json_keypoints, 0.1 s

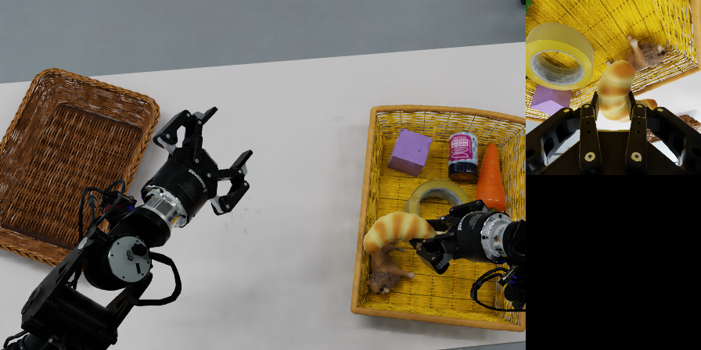R 372 -225 120, 29 42 -86, -70 71 10, 40. L 493 77 301, 77 -54 -35, 64 56 53, 77. Camera 99 56 1167, 35 -2 -94, -7 -100 0
{"right": {"points": [336.9, -274.9, 222.9, 393.1, -246.2, 116.5, 351.0, -203.7, 122.7]}, "left": {"points": [400.9, 141.0, 342.9, 523.7, 103.8, 326.3, 462.0, 49.5, 274.9]}}

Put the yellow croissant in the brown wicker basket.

{"right": {"points": [365.4, -223.3, 238.0, 417.0, -177.3, 139.4, 403.1, -163.0, 140.8]}, "left": {"points": [390.1, 115.6, 330.6, 505.0, 78.7, 287.4, 439.6, 30.3, 248.7]}}
